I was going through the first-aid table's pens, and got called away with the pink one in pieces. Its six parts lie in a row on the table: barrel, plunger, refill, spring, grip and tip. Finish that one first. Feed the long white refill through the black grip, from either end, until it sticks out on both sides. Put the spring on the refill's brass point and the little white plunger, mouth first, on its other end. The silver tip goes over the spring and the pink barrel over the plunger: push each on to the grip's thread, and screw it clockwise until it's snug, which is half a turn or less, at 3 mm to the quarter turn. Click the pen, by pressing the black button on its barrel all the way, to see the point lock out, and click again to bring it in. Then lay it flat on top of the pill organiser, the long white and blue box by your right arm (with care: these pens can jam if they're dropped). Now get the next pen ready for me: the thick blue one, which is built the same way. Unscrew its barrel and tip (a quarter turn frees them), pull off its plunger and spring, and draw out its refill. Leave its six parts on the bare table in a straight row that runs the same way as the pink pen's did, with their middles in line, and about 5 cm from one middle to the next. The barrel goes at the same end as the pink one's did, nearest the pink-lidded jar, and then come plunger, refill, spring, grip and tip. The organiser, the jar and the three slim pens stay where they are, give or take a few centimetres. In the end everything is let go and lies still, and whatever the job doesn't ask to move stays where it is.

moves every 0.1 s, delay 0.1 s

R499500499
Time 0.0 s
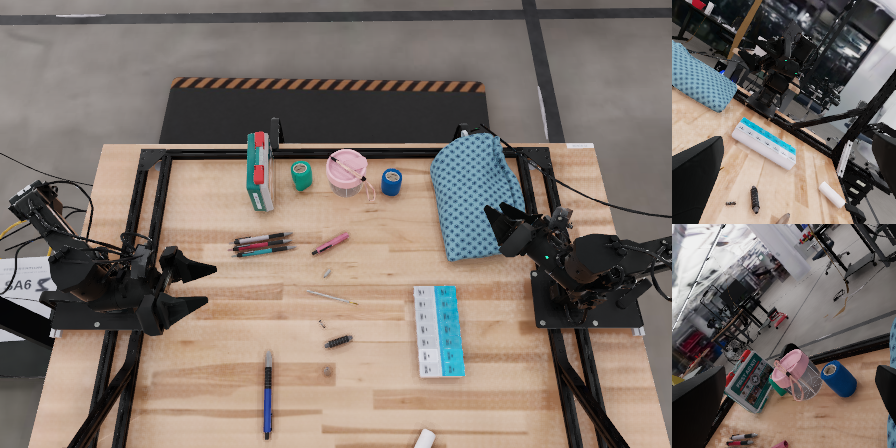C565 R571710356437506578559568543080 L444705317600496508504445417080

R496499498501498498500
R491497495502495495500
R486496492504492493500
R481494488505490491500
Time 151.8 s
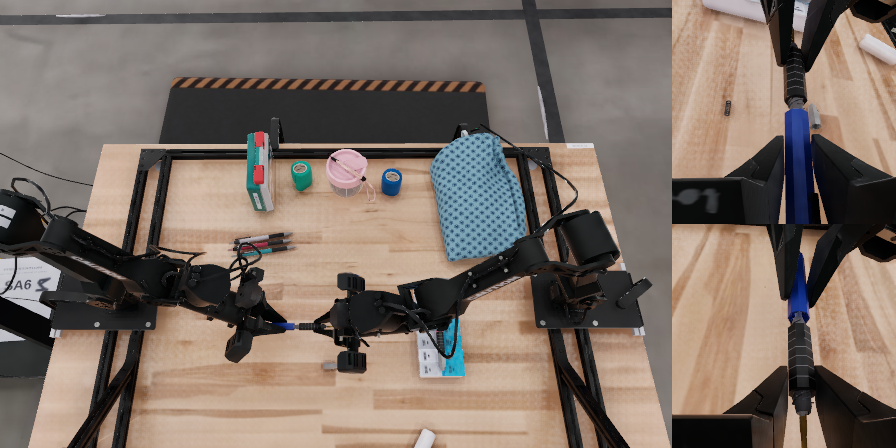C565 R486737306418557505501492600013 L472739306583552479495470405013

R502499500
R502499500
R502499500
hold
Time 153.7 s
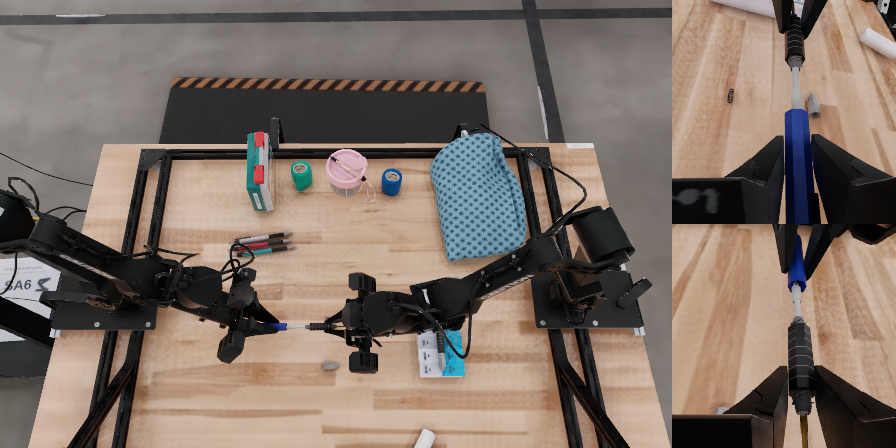C565 R492737306418556505501492600013 L468738306583552480496470405013

R506499501 L494501501
R505499500 L496501501
R505499500
R504500500
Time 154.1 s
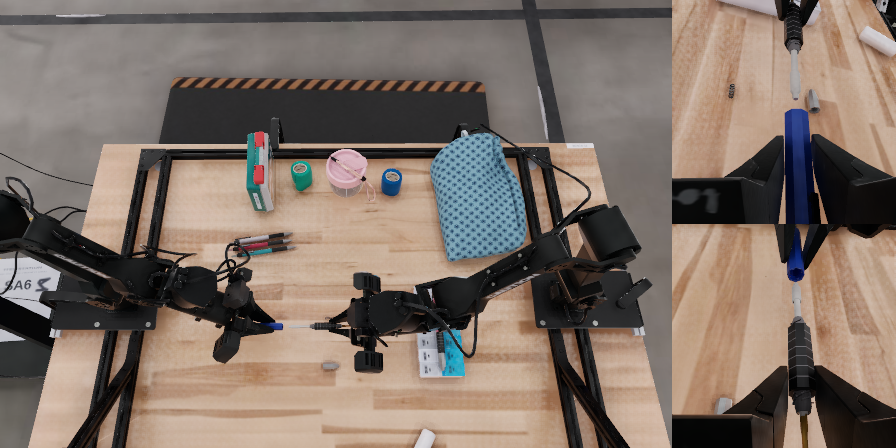C565 R494737306418557505501492600013 L466739306583553480496470405013

R504498499
R504499500
R504500500
R503499500
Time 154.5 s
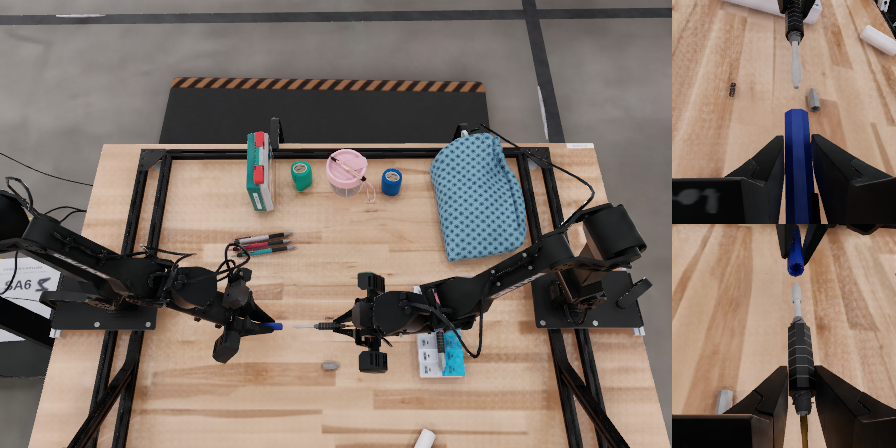C565 R496737306418557505501492600013 L466739306583553481497470405013

R503499499
R502499500
R502499500
R502499500
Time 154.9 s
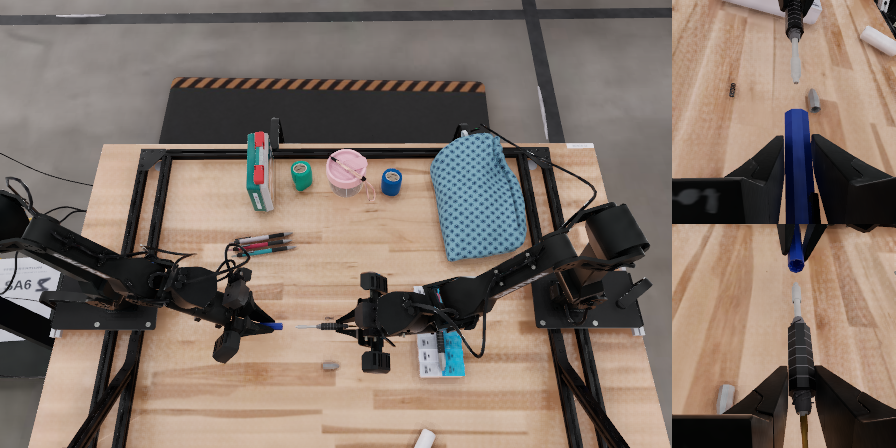C565 R497736306418556505501492600013 L466739306583553481497470405013

R502499500
R503500500
R502500500
R502499500
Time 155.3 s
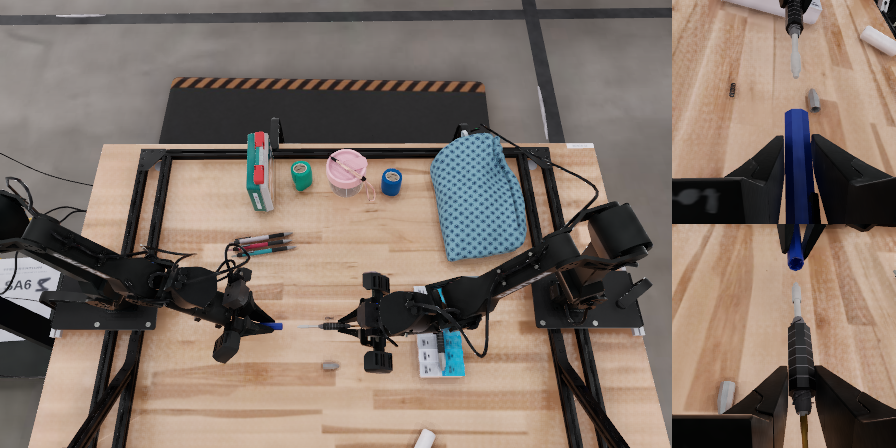C565 R498736306418556505501492600013 L466739306583553481497470405013

R502499500
R503500500
R502499500
hold
